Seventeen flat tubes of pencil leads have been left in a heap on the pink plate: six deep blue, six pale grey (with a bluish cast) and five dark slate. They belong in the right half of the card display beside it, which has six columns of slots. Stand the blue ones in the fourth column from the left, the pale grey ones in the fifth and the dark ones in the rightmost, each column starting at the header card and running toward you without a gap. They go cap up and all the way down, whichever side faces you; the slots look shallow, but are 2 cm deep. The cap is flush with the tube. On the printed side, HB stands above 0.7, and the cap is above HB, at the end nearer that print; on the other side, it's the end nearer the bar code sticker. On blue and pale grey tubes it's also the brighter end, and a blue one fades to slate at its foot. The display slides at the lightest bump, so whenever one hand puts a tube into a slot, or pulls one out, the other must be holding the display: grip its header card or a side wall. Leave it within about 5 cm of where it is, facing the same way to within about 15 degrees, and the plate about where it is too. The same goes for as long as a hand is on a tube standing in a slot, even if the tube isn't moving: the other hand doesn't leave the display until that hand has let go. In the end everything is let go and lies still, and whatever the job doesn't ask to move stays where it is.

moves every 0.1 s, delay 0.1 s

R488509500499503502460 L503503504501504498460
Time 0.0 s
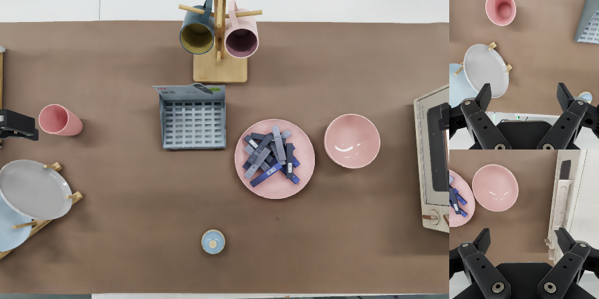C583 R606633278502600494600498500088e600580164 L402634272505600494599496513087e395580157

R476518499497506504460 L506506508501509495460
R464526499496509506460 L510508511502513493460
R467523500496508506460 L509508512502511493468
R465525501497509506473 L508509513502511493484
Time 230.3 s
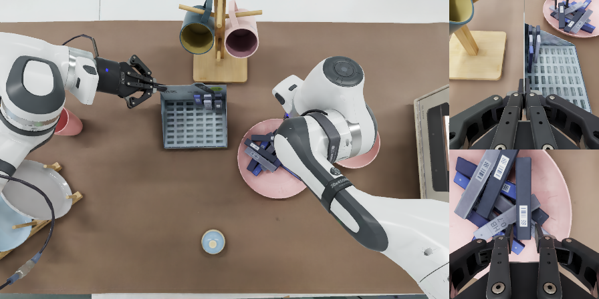C583 R540706283490598481510520597032e584595191 L459682313577564502502500400003e395601199

R500498500 L497506499
L497506499
L497506499
L497506499
R500499499500500500469 L497506499
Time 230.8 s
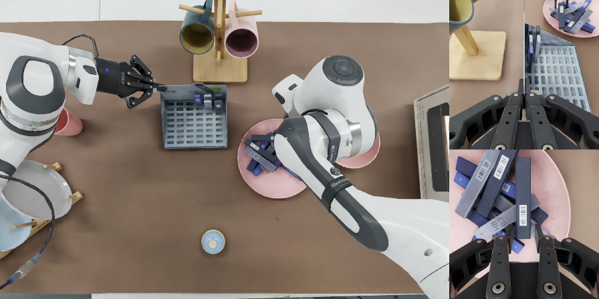C583 R540706284490598481510520597032e584595191 L459682313577564502502500400003e395601199

R500499499500500500469 L497506499
R500500499500500500469 L497506499
R500500500500500500483 L497506499
R500500500500500500483 L497506499
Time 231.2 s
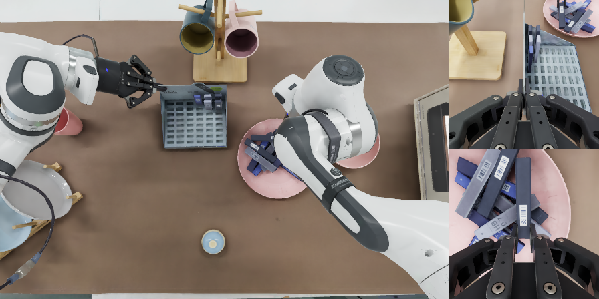C583 R540705284490598481510520597018e584595191 L459682313577564502502500400003e395601199

R500500500500500500483 L497506499
L497506499
L497506499
L497506499
L497506499
R500490500 L497506499
R500479500 L497506499
R497466499503497500490 L497506499
R493457498507493501490 L497506499
R488462495511487500490 L497506499
R485471491514482500490 L497506499
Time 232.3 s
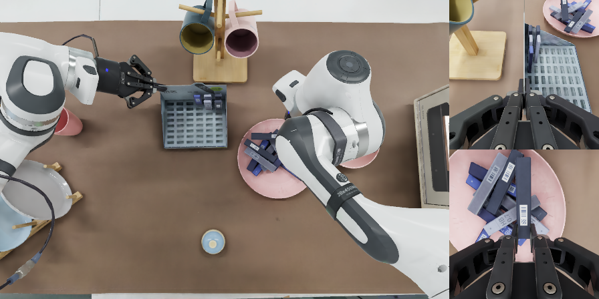C583 R538696284491598484507516598018e585593187 L459682313577564502502500400003e395601199

R483484488516478499490 L497506499
R483492487518477498490 L497506499
R483496486518476497490 L497506499
R483496485518475497490 L497506499
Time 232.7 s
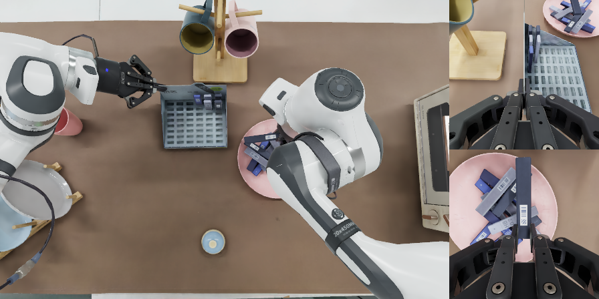C583 R533689283495600498489501599018e585588179 L459682313577564502502500400003e395601199

R483494486518475496490 L497506499
R484493487518475495490 L497506499
R484493487517475494490 L497506499
R483493487517475493490 L497506499
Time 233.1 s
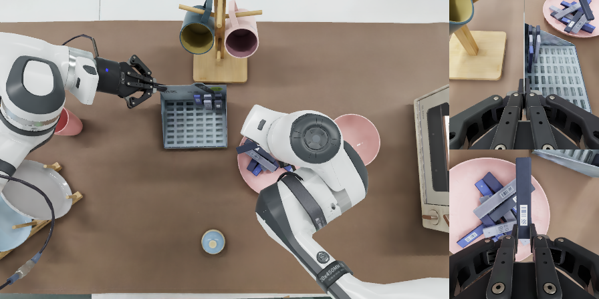C583 R526687280499599515466485593018e585584172 L459682313577564502502500400003e395601199

R483494487516476492490 L497506499
R483494487516476491490 L497506499
R483494487516477490490 L497506499
R482493487515478490490 L497506499
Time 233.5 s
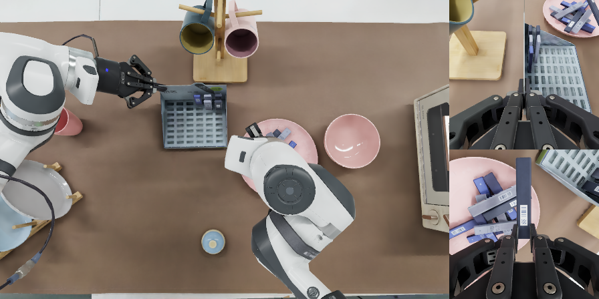C583 R521684278503595532444475579018e585582166 L459682313577564502502500400003e395601199

R481493487515479490490 L497506499
R481492486515480489490 L497506499
R481492486514480488490 L497506499
R480493486514481488490 L497506499
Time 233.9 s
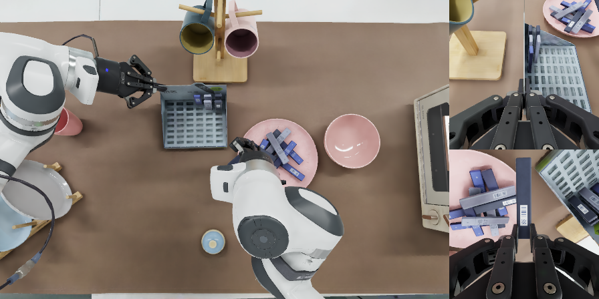C583 R515682275507587548425473560018e585581163 L459682313577564502502500400003e395601199

R480493486513481487490 L497506499
R480493486513482486490 L497506499
R481493486513483485490 L497506499
R482493486513484484490 L497506499
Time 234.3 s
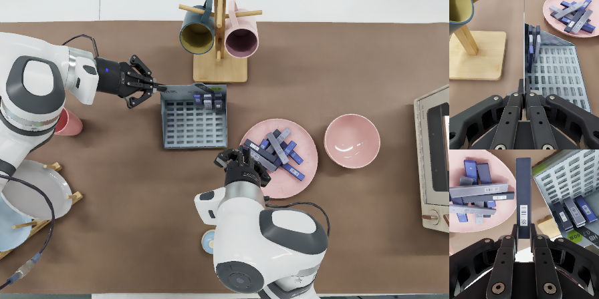C583 R509679273509578562411478540018e584581161 L459682313577564502502500400003e395601199

R482493486512484483490 L497506499
R482493486512485482490 L497506499
R482494486512486481490 L497506499
R481496487512487480490 L497506499
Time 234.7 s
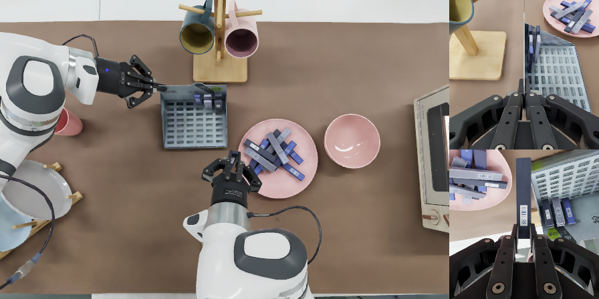C583 R503676270511566575403491522018e582581160 L459682313577564502502500400003e395601199

R480498487512487479490 L497506499
R478500488511488478490 L497506499
R477503489510488477490 L497506499
R477505490509489475490 L497506499
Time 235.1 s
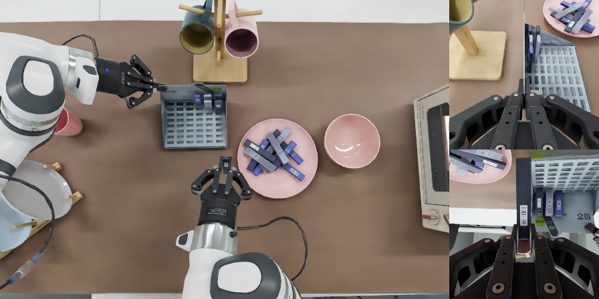C583 R498671267513551585401508511018e580581159 L459682313577564502502500400003e395601199

R476505492509489474490 L497506499
R474504493509490473490 L497506499
R474504495508491475490 L497506499
R475506496507493477490 L497506499
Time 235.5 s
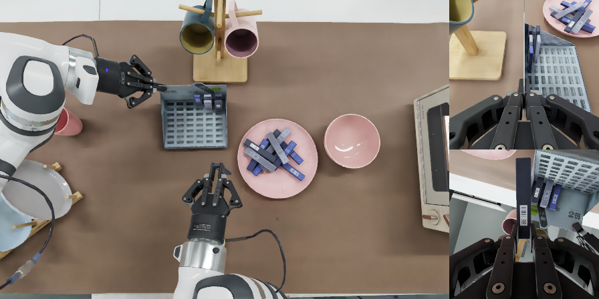C583 R493669263515536592405530504018e576583159 L459682313577564502502500400003e395601199

R478507497505494479490 L497506499
R483510499502496484490 L497506499
R484510500502497486490 L497506499
R485509500502498486490 L497506499
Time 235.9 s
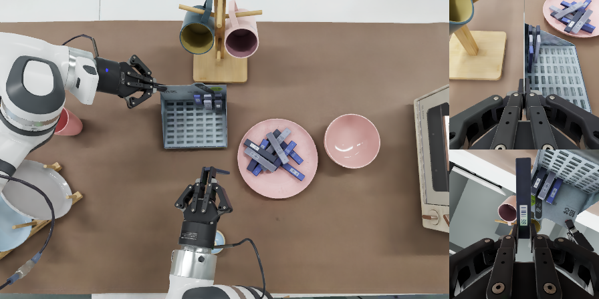C583 R489667261516526595410544503018e572584161 L459682313577564502502500400003e395601199

R485509499502498485490 L497506499
R484510498502497485490 L497506499
R484511498502497486490 L497506499
R487512500500498489490 L497506499
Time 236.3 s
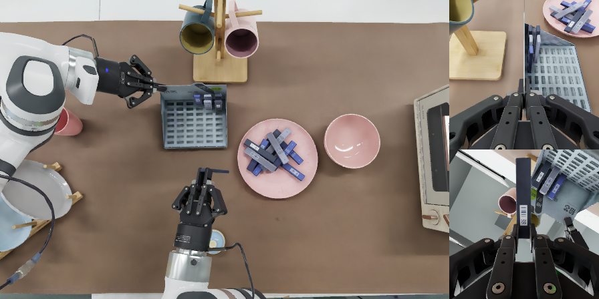C583 R487666261516519597415552504018e570586162 L459682313577564502502500400003e395601199

R490512501499499491490 L497506499
R492512501498499493490 L497506499
R493512502498499493490 L497506499
R493513501497500494490 L497506499
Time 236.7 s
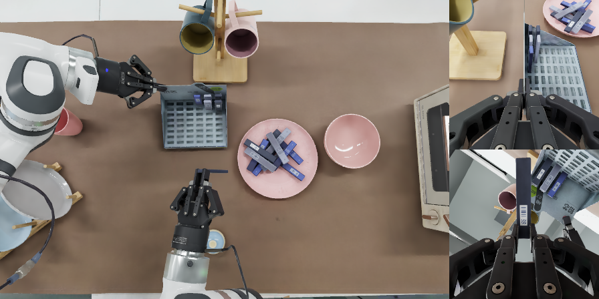C583 R486666260516517597417555504018e569586163 L459682313577564502502500400003e395601199

R493513501497500494490 L497506499
R494512501498500495490 L497506499
R496509501498500497490 L497506499
R499506501 L497506499
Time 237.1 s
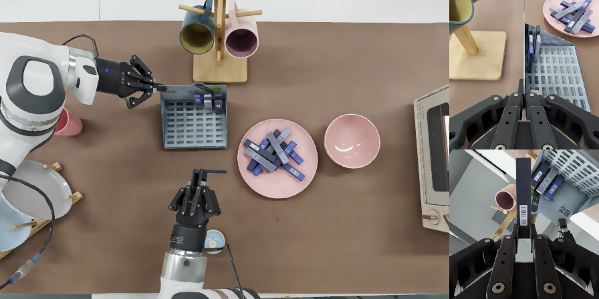C583 R484668260516517597419559503018e567587164 L459682313577564502502500400003e395601199

R501501501 L497506499
R502499500 L497506499
R502498499 L497506499
R502499499 L497506499
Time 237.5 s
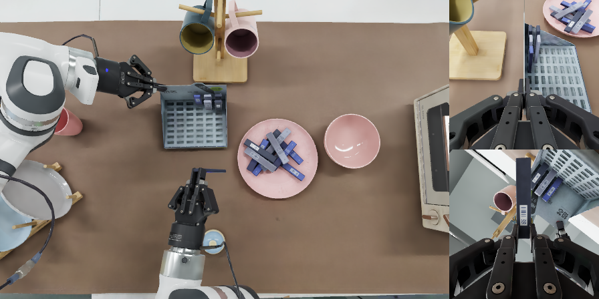C583 R483669261516518597420560502018e566588165 L459682313577564502502500400003e395601199

R502499498 L497506499
R502499499 L497506499
R502499498 L497506499
R502499498 L497506499
R502499498 L497506499
R502499499 L497506499
R502499499 L497506499
R502499499 L497506499
R502499499 L497506499
R502500499 L497506499
R502500499 L497506499
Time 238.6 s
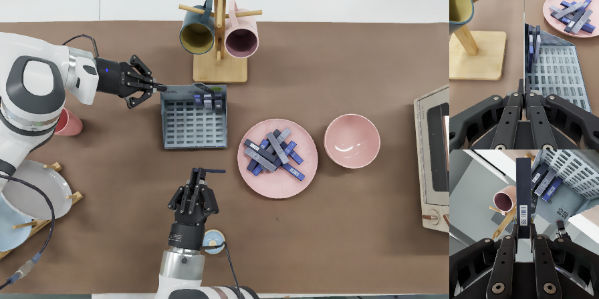C583 R483669261516518597420559502018e566588164 L459682313577564502502500400003e395601199

R502501499 L497506499
R502501499 L497506499
R504504513503499506490 L497506499
R506507528505498513490 L497506499
R506507531506498515490 L497506499
R505509539508496518490 L497506499
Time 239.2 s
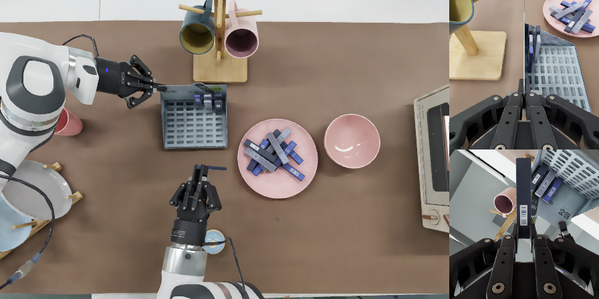C583 R485670264516518597416555503018e567588165 L459682313577564502502500400003e395601199

R503511543509496520490 L497506499
R500512538508496518490 L497506499
R499515542508495519490 L497506499
R497517545508494520490 L497506499
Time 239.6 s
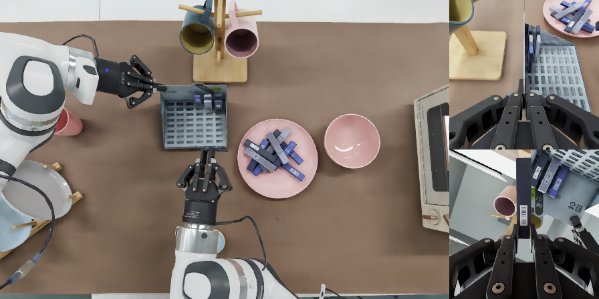C583 R489670274512514598408540505018e568588168 L459682313577564502502500400003e395601199

R494516539507495517490 L497506499
R495517541506495517490 L497506499
R492515542506495518490 L497506499
R491514543506495516490 L497506499
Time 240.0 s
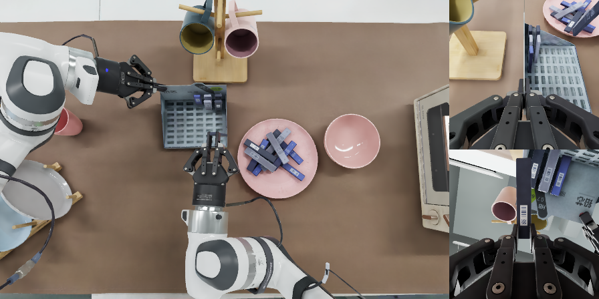C583 R492673284507510599403524504018e567590172 L459682313577564502502500400003e395601199

R493515543505496513490 L497506499
R491514534504496509490 L497506499
R492515528503497506490 L497506499
R492515523502497505490 L497506499
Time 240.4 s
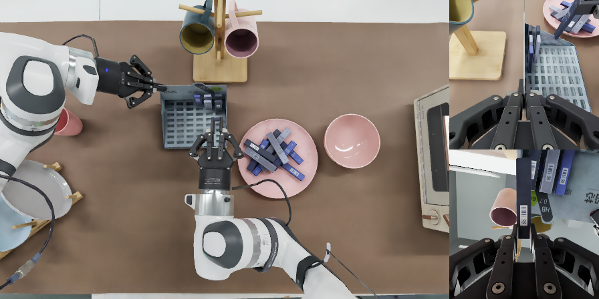C583 R494675292505508600401514504018e567593176 L459682313577564502502500400003e395601199

R492514520502497504490 L497506499
R492518519502497504490 L497506499
R492521519502497503490 L497506499
R492523520501497503490 L497506499
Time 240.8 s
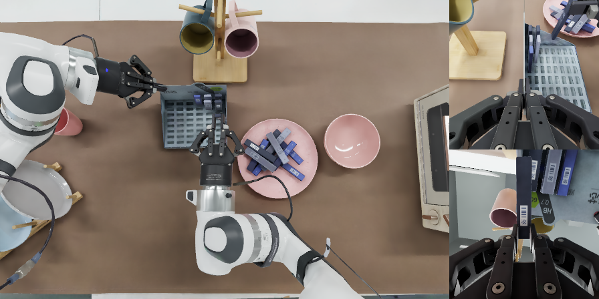C583 R495675294504507600401513503018e566593177 L459682313577564502502500400003e395601199

R492524518501497503490 L497506499
R492528517501497503490 L497506499
R492531516500497503490 L497506499
R493533515500498503490 L497506499
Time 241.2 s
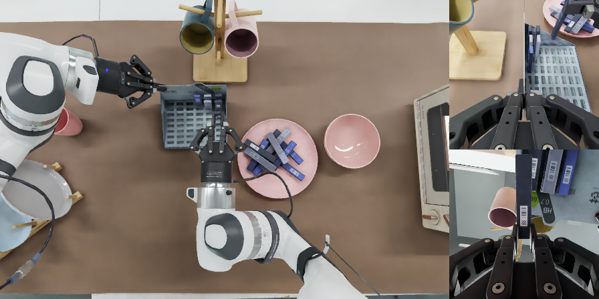C583 R494675296504505600401513503018e566594178 L459682313577564502502500400003e395601199

R493533514499498504490 L497506499
R493533513499498504490 L497506499
R493533513499498504490 L497506499
R493533512499498503490 L497506499
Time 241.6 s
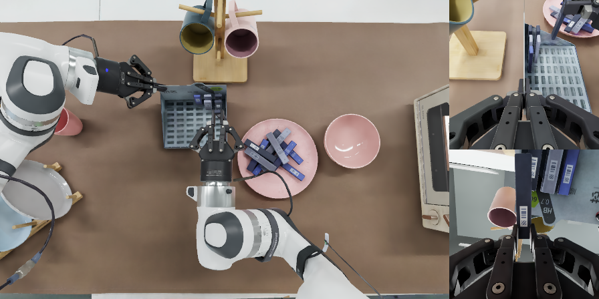C583 R494675297504505600401513503018e566594178 L459682313577564502502500400003e395601199

R493533512499498503490 L497506499
R493533512499498503490 L497506499
R493533512499498503490 L497506499
R493533512499498503490 L497506499
R493533512499498503490 L497506499
R493533512499498503490 L497506499
R493533512499498503490 L497506499
R493533512499498503490 L497506499
R493533512499498503490 L497506499
R500500500500500500490 L497506499
L497506499
L497506499
L497506499
R500499500 L497506499
R500496500 L497506499
R500491500 L497506499
R500486499 L497506499
R500476498 L497506499
R501469496 L497506499
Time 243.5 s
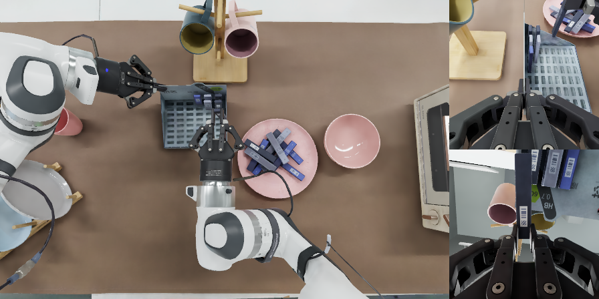C583 R494672297504505600401514503018e567593177 L459682313577564502502500400003e395601199

R501454490 L497506499
R502443483 L497506499
R502451470 L497506499
R503463459 L497506499
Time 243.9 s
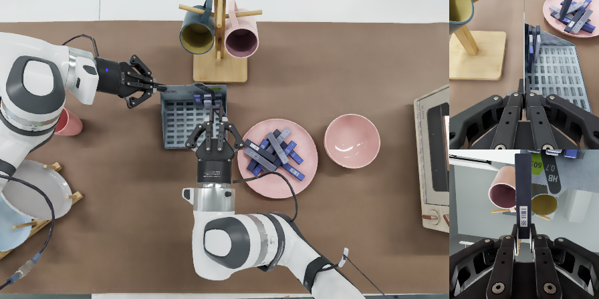C583 R494659295504505600401513503018e571589172 L459682313577564502502500400003e395601199

R503478451 L497506499
R503490462 L497506499
R503498462 L497506499
R504503461 L497506499
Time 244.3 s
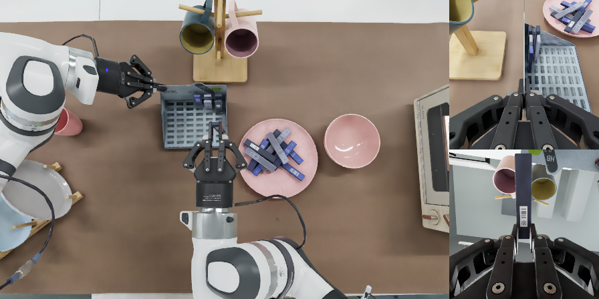C583 R494651283503506600401513502018e577583163 L459682313577564502502500400003e395601199

R503506455 L497506499
R502504463 L497506499
R498509464501502496490 L497506499
R496515466499503492490 L497506499
